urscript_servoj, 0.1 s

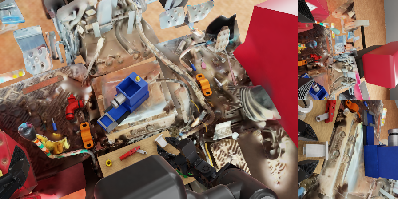R joints 52 -22 1 -146 -10 30 2, 293 -173 91, 78 28 -57, 34 -94 0, 38. L joints -69 169 -2 -136 170 50 -2, 268 232 610, 82 -11 -56, -15 -99 -2, 103. Camera 7 4 1167, 41 -16 -90, -38 -93 0
servoj([0.9036, -0.3874, 0.0203, -2.5544, -0.1801, 0.5260, 0.0355]) # right
rq_move(160) # right
servoj([-1.2012, 2.9435, -0.0313, -2.3773, 2.9708, 0.8756, -0.0379]) # left
rq_move(0) # left

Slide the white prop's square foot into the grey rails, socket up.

servoj([0.8945, -0.3868, 0.0223, -2.5538, -0.1812, 0.5337, 0.0351]) # right
rq_move(255) # right
